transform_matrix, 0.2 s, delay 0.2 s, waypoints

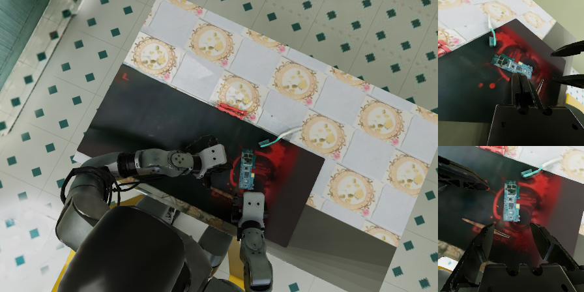R 168 -136 68, 55 26 -79, 40 -92 -2, 60. L 219 -51 63, 34 -75 -56, -76 -57 30, 0. Camera 195 -27 840, 8 4 -100, 47 -88 0
right matrix: 0.732 0.399 0.552 0.168 0.308 -0.917 0.255 -0.136 0.608 -0.017 -0.794 0.068; gripper: 0.060
left matrix: 0.548 -0.763 0.344 0.219 -0.322 -0.572 -0.755 -0.051 0.772 0.303 -0.559 0.063; gripper: 0.000

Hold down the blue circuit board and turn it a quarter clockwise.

right matrix: 0.716 0.385 0.582 0.172 0.297 -0.923 0.245 -0.137 0.632 -0.003 -0.775 0.076; gripper: 0.061
left matrix: 0.534 -0.769 0.350 0.221 -0.288 -0.555 -0.780 -0.054 0.795 0.316 -0.518 0.074
